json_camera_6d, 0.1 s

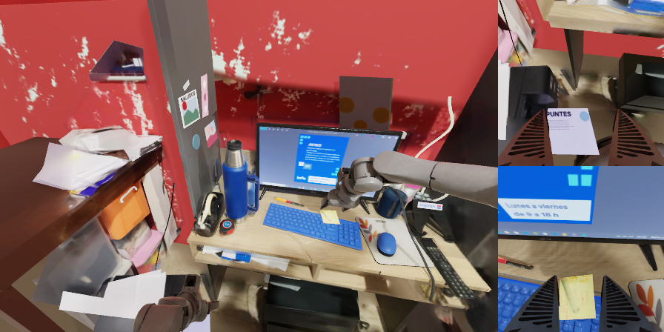R 355 177 855, 9 46 88, 99 8 -14, 78. L -184 530 775, 2 50 87, 100 1 -3, 119. Base. Camera 657, -1 -85 -53
{"right": {"position": [0.355, 0.177, 0.855], "rotation": [0.140, -0.882, 0.450, 0.986, 0.085, -0.141], "gripper": 0.078}, "left": {"position": [-0.184, 0.530, 0.775], "rotation": [0.026, -0.868, 0.496, 0.999, 0.013, -0.031], "gripper": 0.119}, "base": [0.000, 0.000, 0.000]}

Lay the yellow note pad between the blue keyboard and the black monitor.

{"right": {"position": [0.353, 0.178, 0.854], "rotation": [0.134, -0.886, 0.444, 0.988, 0.082, -0.134], "gripper": 0.080}, "left": {"position": [-0.184, 0.530, 0.775], "rotation": [0.026, -0.867, 0.497, 0.999, 0.013, -0.031], "gripper": 0.119}, "base": [0.000, 0.000, -0.001]}
